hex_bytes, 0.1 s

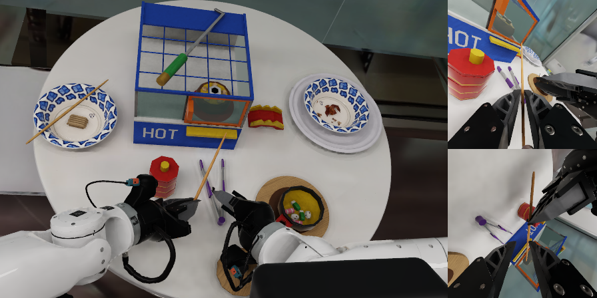R 137 755 370, -54 49 68, -64 -77 4, 22. L 88 773 362, 69 39 61, 69 -58 -42, 4. Camera 856, 16 83 53, 98 -19 0

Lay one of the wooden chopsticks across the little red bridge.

800800800800800800AE97F07F8823800800800FFF
